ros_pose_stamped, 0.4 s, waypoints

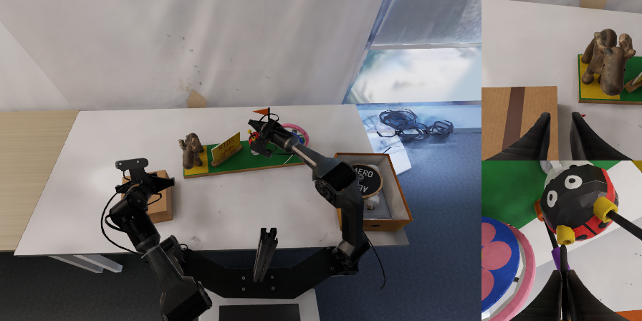R 460 -53 183, 65 -4 -76, 36 90 26, 5. L 194 335 285, 76 11 -64, 14 -99 -1, 17. Camera -196 46 966, 55 1 -84, 0 -100 -1
right_pose: {position: {x: 0.4596, y: -0.0534, z: 0.1832}, orientation: {x: 0.219, y: 0.913, z: 0.060, w: 0.340}}
right_gripper: {position: 0.0049}
left_pose: {position: {x: 0.1941, y: 0.3347, z: 0.2847}, orientation: {x: -0.904, y: -0.062, z: -0.422, w: 0.032}}
left_gripper: {position: 0.0171}

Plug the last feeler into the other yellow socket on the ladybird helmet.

right_pose: {position: {x: 0.4575, y: -0.0507, z: 0.1789}, orientation: {x: 0.223, y: 0.915, z: 0.063, w: 0.330}}
right_gripper: {position: 0.0000}
left_gripper: {position: 0.0185}
